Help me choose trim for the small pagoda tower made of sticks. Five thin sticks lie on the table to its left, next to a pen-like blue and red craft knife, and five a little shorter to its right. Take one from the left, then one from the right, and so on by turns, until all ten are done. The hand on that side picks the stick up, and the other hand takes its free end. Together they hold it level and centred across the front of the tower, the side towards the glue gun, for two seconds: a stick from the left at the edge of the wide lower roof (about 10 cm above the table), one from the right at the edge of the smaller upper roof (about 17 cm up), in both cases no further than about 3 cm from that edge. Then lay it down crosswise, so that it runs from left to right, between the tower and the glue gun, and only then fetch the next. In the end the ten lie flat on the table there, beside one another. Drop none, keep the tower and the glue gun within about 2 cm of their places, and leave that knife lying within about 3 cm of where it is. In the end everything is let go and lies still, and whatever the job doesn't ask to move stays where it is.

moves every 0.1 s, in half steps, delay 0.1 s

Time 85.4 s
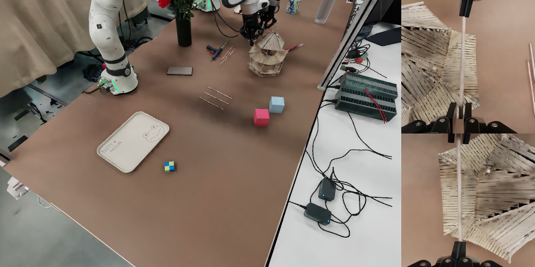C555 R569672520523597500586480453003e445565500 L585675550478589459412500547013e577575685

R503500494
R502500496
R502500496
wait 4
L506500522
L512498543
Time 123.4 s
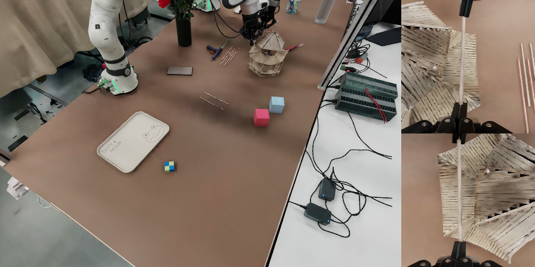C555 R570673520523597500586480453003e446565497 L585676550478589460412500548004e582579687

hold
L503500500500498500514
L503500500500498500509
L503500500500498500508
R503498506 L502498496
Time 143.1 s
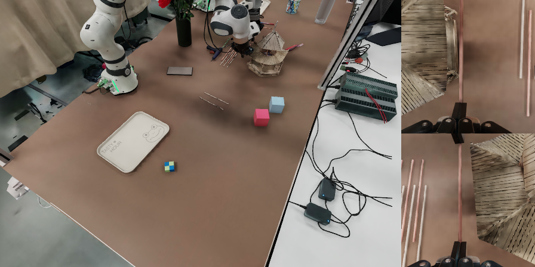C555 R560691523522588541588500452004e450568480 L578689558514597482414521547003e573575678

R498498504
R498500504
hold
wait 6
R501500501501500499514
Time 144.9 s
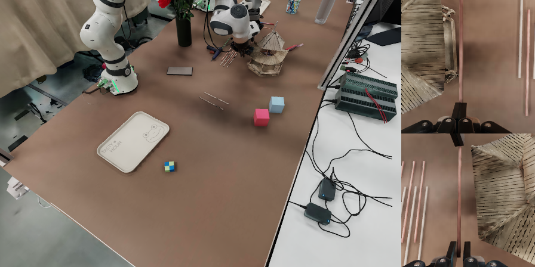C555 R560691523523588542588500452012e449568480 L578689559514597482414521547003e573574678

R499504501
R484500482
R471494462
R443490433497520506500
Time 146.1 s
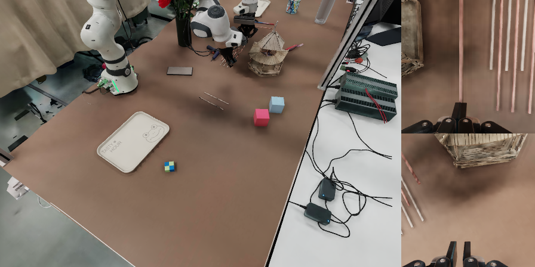C555 R539691501528593524546509412012e434555483 L570700569504599489411509545003e575576679

R429488451493580519500 L470576514502506517497
R429490451493580519500 L476552503499506511497
R430492450493582519500 L482538495498508507497
R428494449495582518500 L485524492498508504497
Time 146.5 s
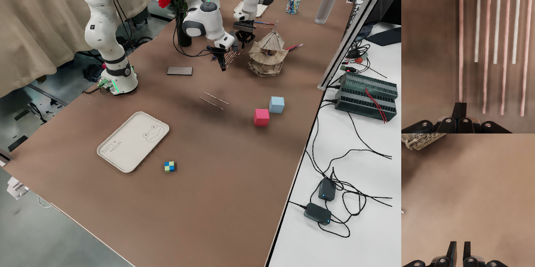C555 R527692492524597508501508400012e427551486 L567711573496600492410500544003e579582678

R425496449496582520500 L488518489499508501497
R415502445496582522500 L489516488499508501497
R407504438496582522500 L492516488499508501497
R403514434495564518500 L492514488499506501497
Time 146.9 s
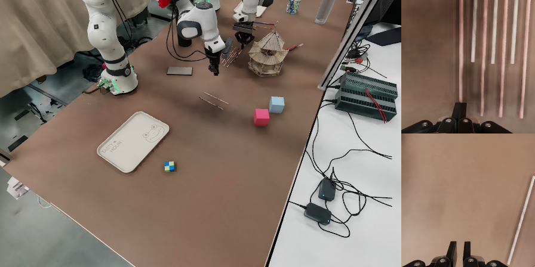C555 R517694483516599498460505408012e423549487 L567712573496600493411500545003e579583678

R399520432496548514500 L492512488497506503497
R415526445498530510500 L492512488497506503497
R436526458497516506500 L492512488497506503497
R464520475499508501500 L492512488499506501497
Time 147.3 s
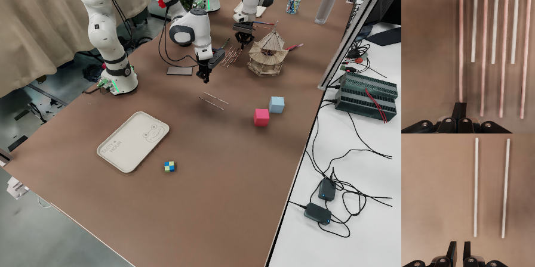C555 R503699475509599495444501417012e421548485 L567712573496600492411500545003e580583678

R484518485 L492510488499506501497
R496510490 L493508490
R503504492 L496504493
R506502495
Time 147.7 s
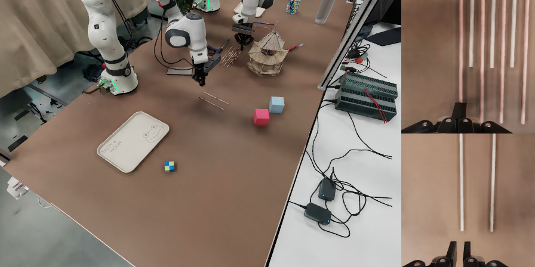C555 R500701474509599495443501418012e421548485 L566713572495600491412500547003e580585677

R509500495
R509500495
R509500495
R507500493
R506502495
R507502496
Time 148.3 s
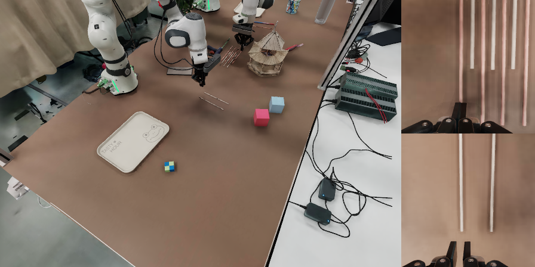C555 R500701473509599495442501418012e421548485 L566713571495600491412500547003e580585677

R506502497
R504500496
R501500499
hold
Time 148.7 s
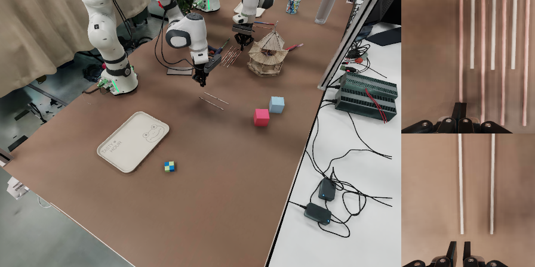C555 R501701473509599494442501419012e422549485 L566713571495600491412500547003e580585677

hold
hold
R507512493499500501514 L500500503500500500514
R518526487500500500514 L500500503500500500511
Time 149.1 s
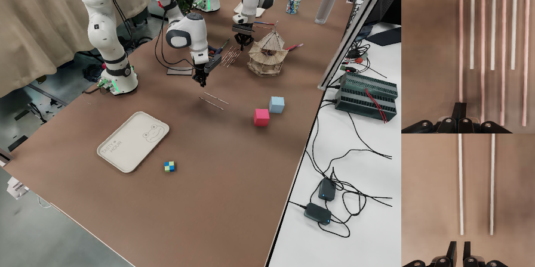C555 R501701473509599494442500419015e423549485 L566713571495600491412500547004e580585677

R523542484500500500511 L501480504500500500509
R525556483 L503458506
R520556490 L509434513
R517552495 L517418525
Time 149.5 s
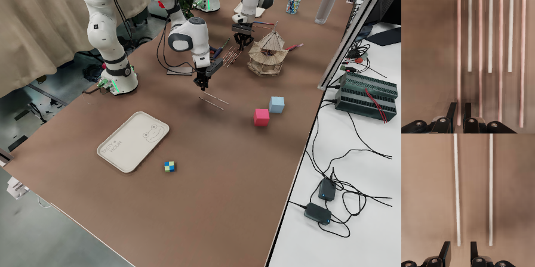C555 R504707470509599493441500419026e428552485 L565711570494599491412500548013e581584678

R513540502 L521426535
R510528505 L521440541
R507518505 L514462539
R506510503 L507476534
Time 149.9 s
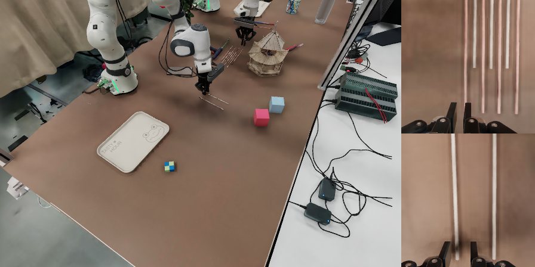C555 R505712470508599493441499419026e434555485 L567703571494599489412500547013e581581682

R504506504 L504484529
R504504504 L503486524
R503504506 L504484523
R503504506 L506484522
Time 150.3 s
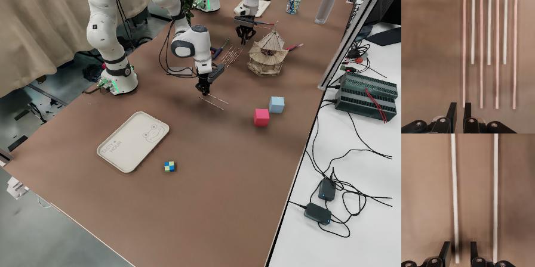C555 R505713469508599493441499419026e435556485 L567703572494599490412499548013e580580683

R503504506 L507484520
R501502504 L508488515
R501502504 L504492510
L500498503
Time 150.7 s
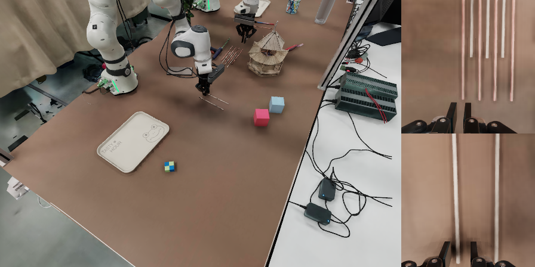C555 R505713470509599493441500419026e435556485 L568701575495600491412500547013e579577684

hold
L499504496
L497504494
L497504494
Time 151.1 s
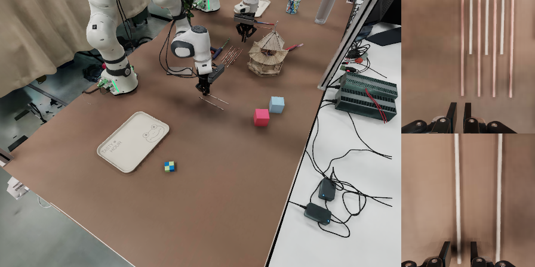C555 R505713470509599494442500419026e435556485 L568700576496600492412500548013e578576684

L497504494
L497504494
L497504494
L497504494
L497504494
L497504494
L500502494
L500502494
L502500493
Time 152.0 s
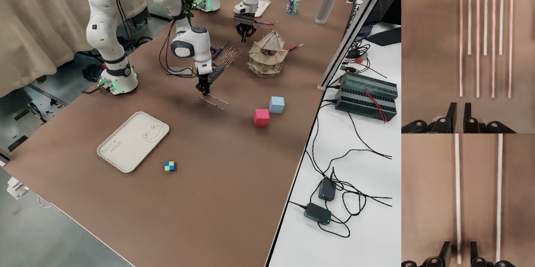C555 R505713470509599494442500419026e435556485 L567701576495600492412500548013e578577684

L503498494
L503498494
hold
hold
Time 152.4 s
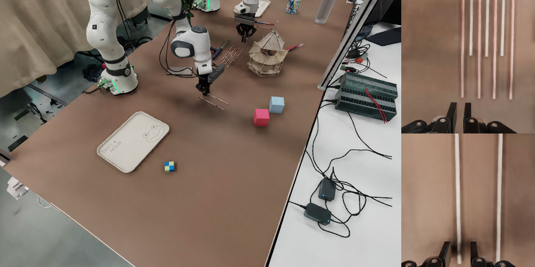C555 R505713470509599494442500419026e435556485 L568701575495600491412500547013e579577684

hold
hold
R500500500500502500473 L499496501500500500513
R500500500500502500473 L500490503499500501513
R500500500500502500476 L503480503497500503511
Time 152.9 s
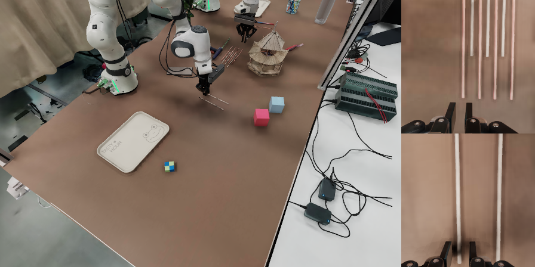C555 R505713470509599494442500419014e435556485 L568701575495599491412500547025e579577685

R500500500499502501486 L505472506
R503476503499500501495 L511462506493500504500
R505452506 L515454508491500505500
R523412522497478500500 L518448508488500508500
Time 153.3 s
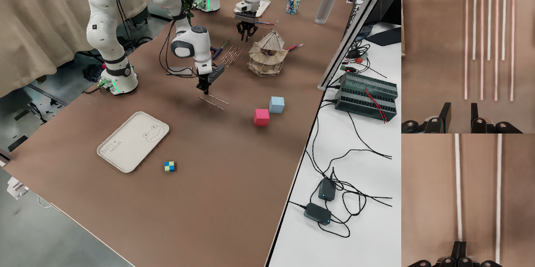C555 R506713470509599494442500419003e433555486 L569696573493599487412500547027e580576687

R538378539494456500500 L518444508485500508500
R551370551492436500497 L520442504484500509500
R558376555490426501497 L518442500482502510500
R558400555487420501497 L517442495482502510500
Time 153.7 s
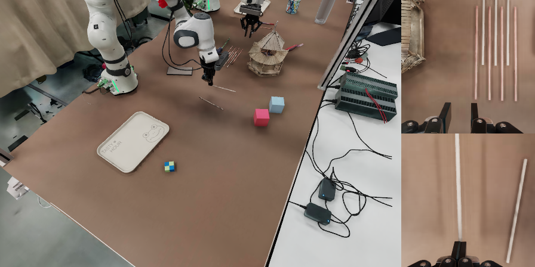C555 R514697477514599494464499407003e426551486 L573687571489597479412500547027e581575693

R559420554486418502497 L515444489481502512500
R561438553484418503497 L514448485479500513500
R562446551484416503497 L514450479479500513500
R567452553483416502497 L514452477481502515500
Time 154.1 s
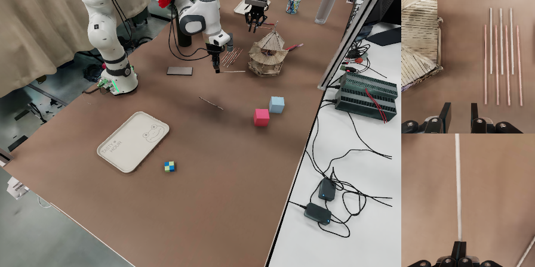C555 R522688485517598494499494400003e422549487 L577680568485594470412501547027e583576698

R569456553483416502497 L516452472482502513500
R574464552483416502497 L516456470485502511500
R578468554483416502497 L514460468487500509500
R585472555483418502497 L511466471491500508500
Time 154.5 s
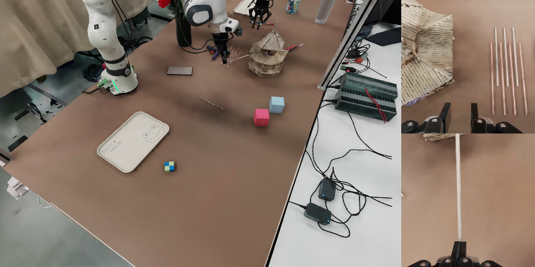C555 R533680496522597496545487412003e424550489 L581672563480590461412501547027e586579702

R590474559483418502497 L510470472495502507500
R602476572484418503497 L508476476
R615476583484418503497 L508480479
R617480585489440502497 L504488483
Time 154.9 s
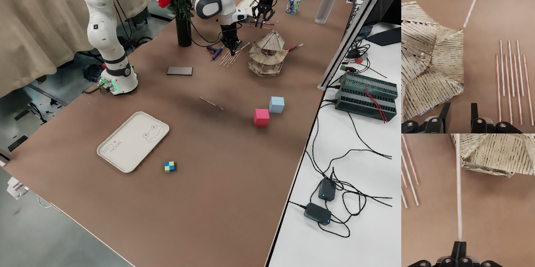C555 R546675507524597499577480439003e430553491 L583668559478588457412501547027e588581701

R619486584491462502497 L501490483
R600494566493480504497 L498496486
R582500550494488505497 L498502489
R561504532494492505497 L494520487
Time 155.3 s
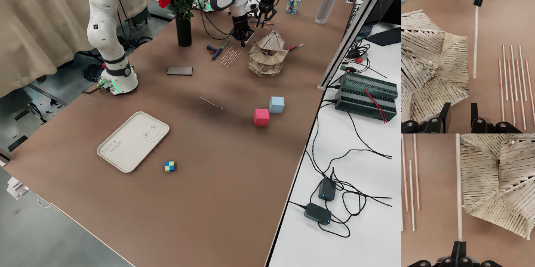C555 R559672518525597501584479450003e438558493 L584667556478587457412501547027e588582700

R546504521494496503497 L491538484506500500500
R529502509494496503497 L491548484507500499500
R518500502494496503497 L491548481
R510500499494498503497 L495536483
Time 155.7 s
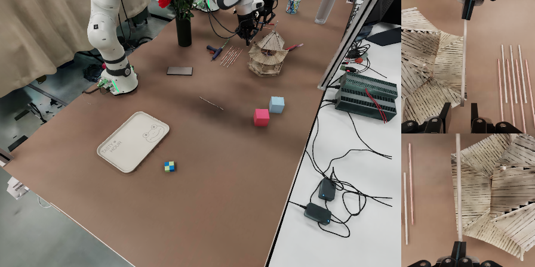C555 R565673522525597502585479451003e443562495 L582672554476588459412498548027e588584696

R506498497494498503497 L501528483
R503498497493498504497 L505518488
R503500497493498504497 L508510490
R504500499 L507506493
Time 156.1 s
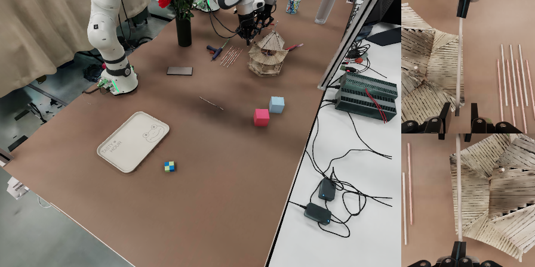C555 R565672522524597501586479453003e443563495 L581675553476588459412498548027e588585694

R504500499 L507506496
R503502497 L507506496
L507506496
L506504497
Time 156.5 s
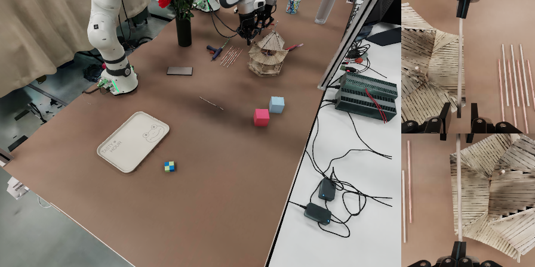C555 R566673522523597499586479453003e444563495 L581675553476588459412499548027e588586694

L503502497
hold
hold
hold
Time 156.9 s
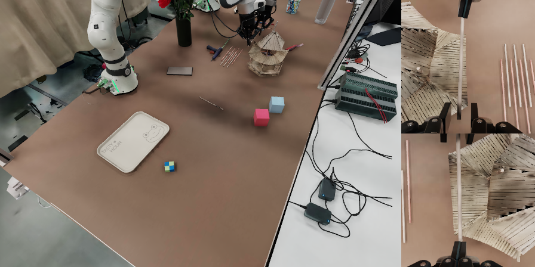C555 R566673522523597499586479453003e444563495 L581676552477589459412499547027e588586693

L503500503
L503500503
hold
hold
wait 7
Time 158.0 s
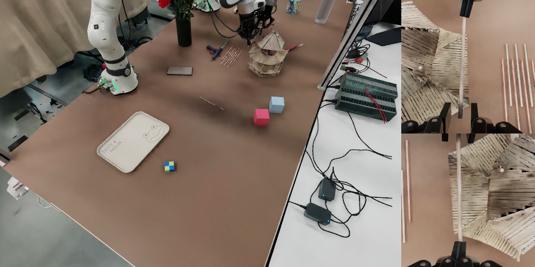C555 R566673522523597499586479453003e444563495 L582675552478589459412500547027e588585693

hold
L497500503
L497500503
L497500503499500501473
L497500503499500501473
L497500503499500501476
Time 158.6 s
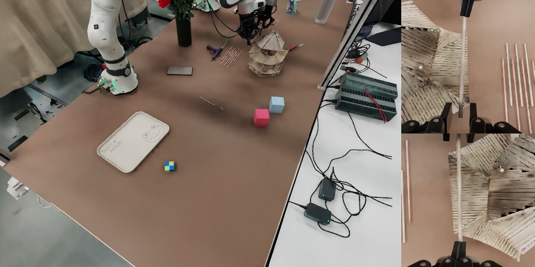C555 R566673522523597499586479453003e444563495 L582675552478589459412500547015e588585693

L499500501500500500486
R503498497 L504500499500500500495
R509498495 L509500498
R515498489 L516500494
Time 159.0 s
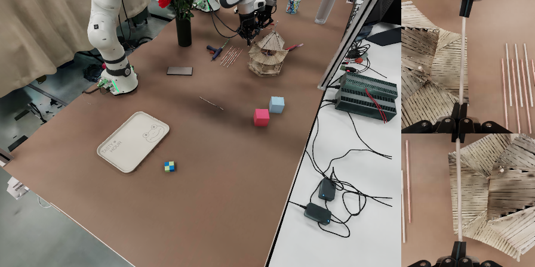C555 R566673522523597499586479453003e444563495 L582675552478589459412500547004e588585693

R522498486 L523500490
R525500486 L526500487
R525502486 L526502487
R522506488 L522506491
R516508491 L517508492
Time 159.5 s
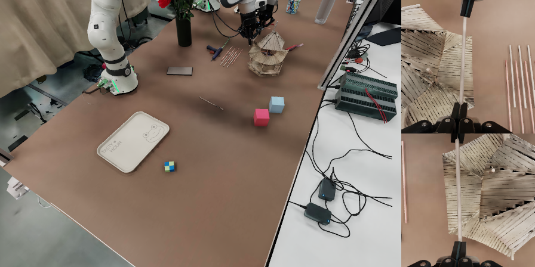C555 R568671520524597499585478452003e444564495 L584674551479588458411501546004e588585692

R513510494 L514510495
R510510493 L513510496
R510510493 L513510496
R510510493 L510508496
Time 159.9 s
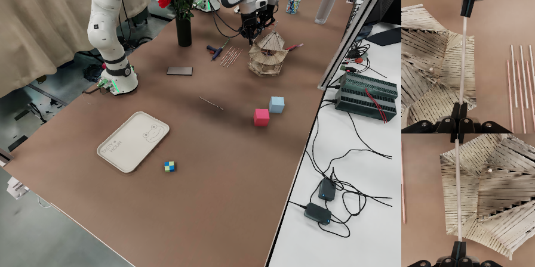C555 R568671520524597499585478452003e445564495 L584674551479588458411501546004e588586692

R509508495 L509508498
R504508496 L504508499
R501506499 L501506501
L499504501
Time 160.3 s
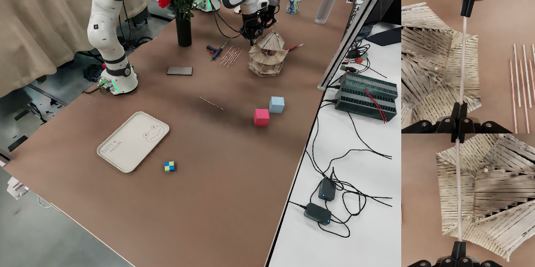C555 R570672520523597499585479452003e446565495 L586675550479589459411500546004e588587691

hold
L497498503
L497498503
L498496504
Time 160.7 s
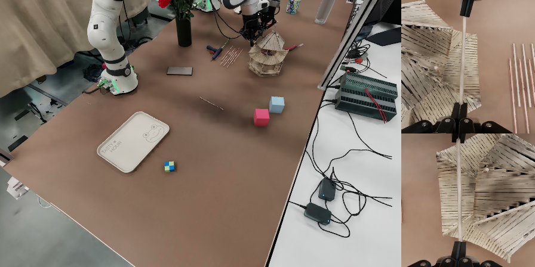C555 R570673520523597499586479453003e447566495 L586676550478589459412500547004e589587691

L497496503
L497496503
L499496501
L499496501
L499496501
L499496501
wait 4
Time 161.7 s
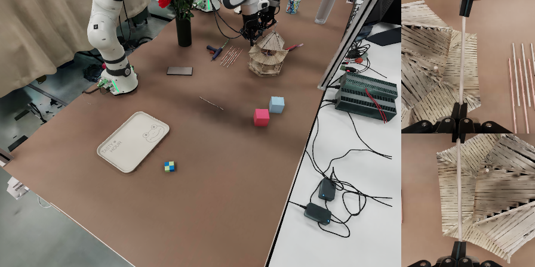C555 R570673520523597499586479453003e447566495 L586676550478589460412500547004e589587691

hold
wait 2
L499502501500500500514
L499502501500500500509
L499502501500500500508
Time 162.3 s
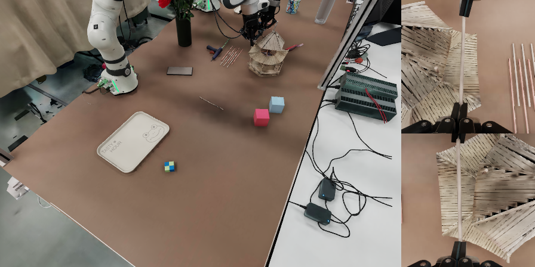C555 R570673519523597499586479453003e447566495 L586676550478589460412500547009e589587691

hold
R498498507
R498498507
R498498507
R500500506
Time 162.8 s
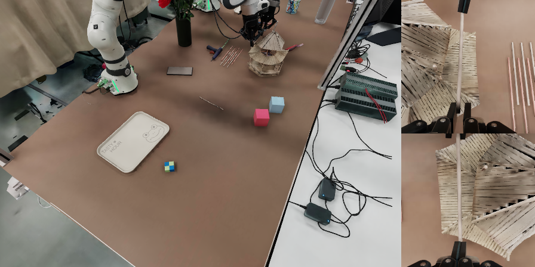C555 R569673519523597499586480453003e446565495 L585676550478589460412499547013e589587691

R501500504
hold
hold
L506496522
